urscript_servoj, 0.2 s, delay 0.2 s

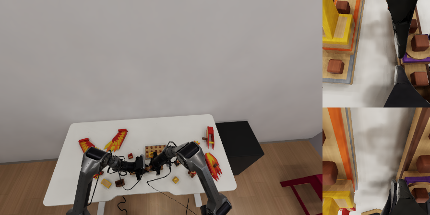R joints 32 132 -64 70 28 52, 280 -6 35, -6 51 -86, -100 -10 2, 30. L joints -25 137 -51 66 -41 -8, 277 27 19, 6 -69 -72, -100 -8 0, 31. Camera -61 -56 1073, 63 -4 -77, -8 -100 -1
servoj([0.5667, 2.3022, -1.1164, 1.2297, 0.4909, 0.9003]) # right
rq_move(177) # right
servoj([-0.4286, 2.3908, -0.8866, 1.1503, -0.7131, -0.1445]) # left
rq_move(176) # left

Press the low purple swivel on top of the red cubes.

servoj([0.5730, 2.2790, -1.1232, 1.2347, 0.5248, 0.8731]) # right
rq_move(255) # right
servoj([-0.4259, 2.4140, -0.8768, 1.1677, -0.6357, -0.1411]) # left
rq_move(255) # left
